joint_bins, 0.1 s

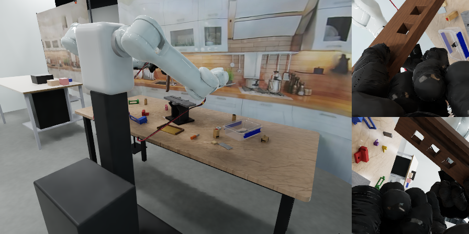R joints -48 -57 49 -65 34 -16 69, 437 -51 304, -71 68 17, -59 -71 38, 60, tips -26 -114 197, -25 -189 196, 6 -121 123, 17 -127 123, 27 -118 106. L joints 42 -52 -44 -81 -29 -17 -56, 417 1 358, -70 -71 -12, 72 -68 -15, 12, tips 2 123 194, -7 150 197, 3 115 136, 20 117 137, 34 114 113. Camera -528 -766 485, 75 57 -34, 60 -80 0

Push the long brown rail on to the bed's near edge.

128 128 128 127 128 128 128 168 128 128 128 128 128 128 128 128 128 128 128 128 128 128 128 128 128 128 128 128 128 128 0 128 128 128 128 128 128 128 128 128 128 128 128 128 128 128
